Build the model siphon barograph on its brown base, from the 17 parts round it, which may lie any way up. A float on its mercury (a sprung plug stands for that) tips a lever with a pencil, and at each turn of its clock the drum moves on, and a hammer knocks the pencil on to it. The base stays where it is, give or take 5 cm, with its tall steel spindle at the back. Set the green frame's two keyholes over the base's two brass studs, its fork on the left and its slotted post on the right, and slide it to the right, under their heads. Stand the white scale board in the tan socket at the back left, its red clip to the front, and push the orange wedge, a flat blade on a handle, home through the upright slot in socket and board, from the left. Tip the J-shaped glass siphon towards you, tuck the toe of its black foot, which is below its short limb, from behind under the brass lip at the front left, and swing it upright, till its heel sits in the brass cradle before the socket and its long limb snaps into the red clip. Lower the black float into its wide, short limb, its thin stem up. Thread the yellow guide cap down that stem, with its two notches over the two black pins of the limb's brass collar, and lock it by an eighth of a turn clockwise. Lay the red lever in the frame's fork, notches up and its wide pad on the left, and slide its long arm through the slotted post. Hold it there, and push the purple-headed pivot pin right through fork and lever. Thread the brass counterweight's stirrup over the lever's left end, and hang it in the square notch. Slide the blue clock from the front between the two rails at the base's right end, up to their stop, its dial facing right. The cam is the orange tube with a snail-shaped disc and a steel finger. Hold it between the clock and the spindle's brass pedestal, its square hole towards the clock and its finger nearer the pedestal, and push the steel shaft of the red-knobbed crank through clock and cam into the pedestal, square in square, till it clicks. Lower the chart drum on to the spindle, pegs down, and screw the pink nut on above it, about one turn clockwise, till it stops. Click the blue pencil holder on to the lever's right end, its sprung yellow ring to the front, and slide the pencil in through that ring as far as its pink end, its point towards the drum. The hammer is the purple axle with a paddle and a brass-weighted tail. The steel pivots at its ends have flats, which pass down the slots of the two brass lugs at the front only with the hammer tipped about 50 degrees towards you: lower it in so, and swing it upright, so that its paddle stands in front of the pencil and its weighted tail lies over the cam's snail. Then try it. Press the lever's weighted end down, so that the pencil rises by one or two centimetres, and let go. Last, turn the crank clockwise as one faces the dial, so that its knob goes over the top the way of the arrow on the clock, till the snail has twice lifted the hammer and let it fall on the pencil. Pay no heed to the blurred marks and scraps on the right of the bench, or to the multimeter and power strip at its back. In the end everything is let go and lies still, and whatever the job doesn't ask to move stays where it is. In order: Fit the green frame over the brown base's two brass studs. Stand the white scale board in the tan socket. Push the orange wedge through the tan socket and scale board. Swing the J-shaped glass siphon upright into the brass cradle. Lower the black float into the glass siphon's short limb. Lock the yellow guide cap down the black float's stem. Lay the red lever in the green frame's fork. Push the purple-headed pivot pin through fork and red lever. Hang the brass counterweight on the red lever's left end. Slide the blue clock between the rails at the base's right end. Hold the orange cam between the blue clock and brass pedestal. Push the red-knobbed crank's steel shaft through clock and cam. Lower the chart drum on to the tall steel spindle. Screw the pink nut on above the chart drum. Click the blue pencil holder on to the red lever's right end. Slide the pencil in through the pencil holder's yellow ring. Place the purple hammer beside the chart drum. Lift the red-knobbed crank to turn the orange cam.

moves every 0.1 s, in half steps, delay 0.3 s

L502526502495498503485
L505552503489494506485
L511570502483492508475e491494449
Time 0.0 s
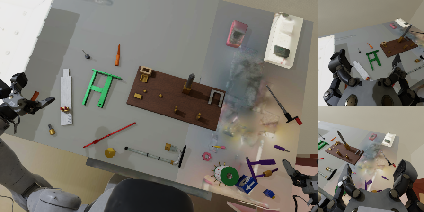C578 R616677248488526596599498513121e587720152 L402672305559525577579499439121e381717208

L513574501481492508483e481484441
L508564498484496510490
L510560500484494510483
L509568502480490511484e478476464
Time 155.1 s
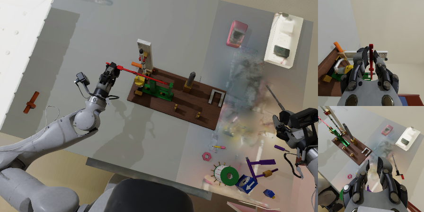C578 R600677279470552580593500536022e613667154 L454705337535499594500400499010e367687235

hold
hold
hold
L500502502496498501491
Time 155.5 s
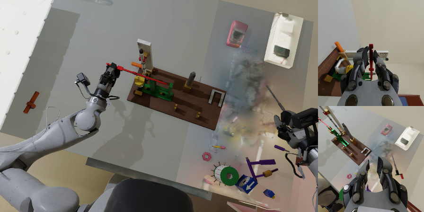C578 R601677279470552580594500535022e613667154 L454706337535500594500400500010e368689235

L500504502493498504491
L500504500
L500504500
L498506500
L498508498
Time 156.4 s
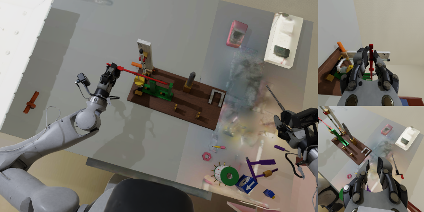C578 R600677279470553579593500536022e614667154 L454708337534503594501400503010e368689235

L502510498
L500510498
L500508500
L500506500
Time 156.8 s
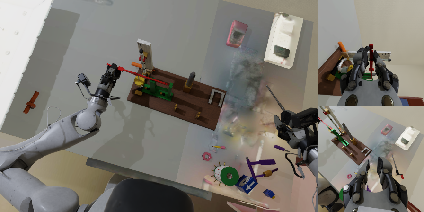C578 R600677279470553579593500536022e614667154 L454709337534503594501400503010e368689235

L500506500
L500504500
hold
hold
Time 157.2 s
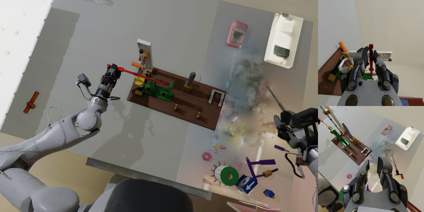C578 R600677279470553579593500536022e614667154 L454710337534503594501400503010e368690235

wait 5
L505500497
L511500495
L511500495
L509498496
L509498496
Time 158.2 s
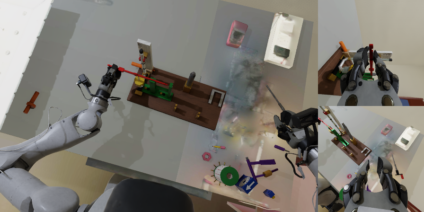C578 R600677279470553579593500536022e614667154 L455710337534503594501400503010e369690235

L509498496
L510498498
L510498498
L509498496
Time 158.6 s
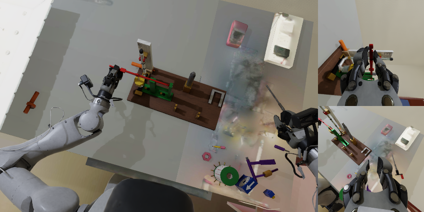C578 R600677279470553579593500536022e614667154 L456711336534503594501400503010e369692235

L505498497
L502496500
L502496500
hold
